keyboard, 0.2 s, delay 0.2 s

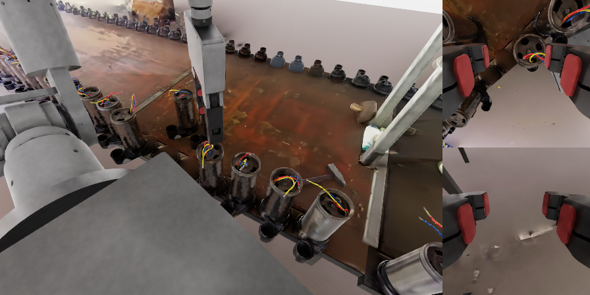R 590 941 -86, 57 66 49, 67 -2 -74, 106. L -40 434 489, 0 100 5, 24 5 -97, 106. Base. Head 46 48. Camera 718, 0 74 67, 100 0 0

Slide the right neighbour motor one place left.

L> a13 f6 s21 k1 q5
